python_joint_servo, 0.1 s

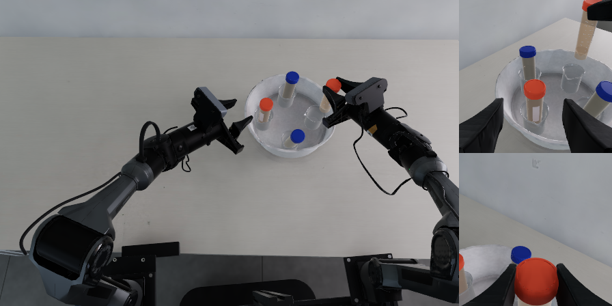R joints -6 86 -43 -64 -37 45, 415 -225 251, 85 45 -29, 48 -88 5, 34. L joints -27 98 -56 63 -29 -48, 378 1 230, 53 -76 -36, -82 -57 0, 53. Camera 4 37 959, 35 -1 -94, -7 -100 -2
right.servo_j([-0.101, 1.499, -0.751, -1.108, -0.646, 0.785])
right.gripper.move(0.034)
left.servo_j([-0.478, 1.706, -0.969, 1.101, -0.508, -0.843])
left.gripper.move(0.053)

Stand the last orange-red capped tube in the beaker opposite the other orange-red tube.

right.servo_j([-0.123, 1.542, -0.763, -1.126, -0.751, 0.806])
right.gripper.move(0.023)
left.servo_j([-0.489, 1.678, -0.966, 1.141, -0.466, -0.898])
